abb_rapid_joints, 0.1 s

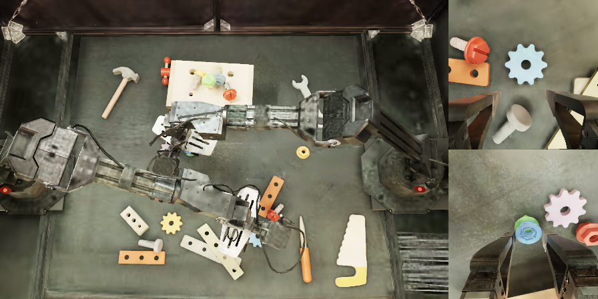R joints -7 44 -32 0 77 -73, 69 72 31, 0 -1 -100, 41 91 -1, 33. L joints -14 36 -13 -3 52 9, -137 -68 33, -9 -24 -97, -93 37 0, 54. Camera -221 -16 932, 30 0 -95, 0 -100 0
T_ROB_R: MoveAbsJ [-7.3,44.1,-31.5,0.1,76.7,-72.6], vmax, fine, tool0;
T_ROB_R: g_MoveTo 33.2;
T_ROB_L: MoveAbsJ [-13.9,35.7,-13.3,-3.0,51.8,9.4], vmax, fine, tool0;
T_ROB_L: g_MoveTo 53.8;

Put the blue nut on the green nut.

T_ROB_R: MoveAbsJ [-7.2,43.4,-30.7,0.1,76.5,-73.0], vmax, fine, tool0;
T_ROB_R: g_MoveTo 0.0;
T_ROB_L: MoveAbsJ [-14.4,35.1,-13.9,-3.0,51.9,9.4], vmax, fine, tool0;
T_ROB_L: g_MoveTo 54.2;
